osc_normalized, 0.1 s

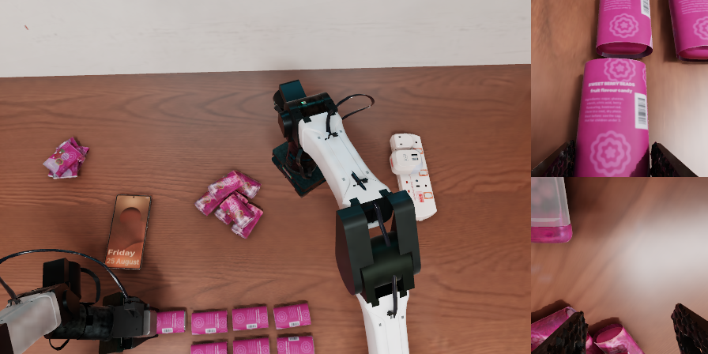R 425 -121 79, -4 5 -100, -84 -55 1, 54. L 162 169 21, 3 -70 -72, -100 -3 0, 42. Camera 53 -43 920, 42 -2 -91, -3 -100 0

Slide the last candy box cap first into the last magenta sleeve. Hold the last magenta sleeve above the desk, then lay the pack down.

[0.000, 0.000, 0.000, 0.000, 0.000, 0.000, -0.16, 0.001, 0.002, -0.001, 0.000, 0.000, 0.000, 0.24]
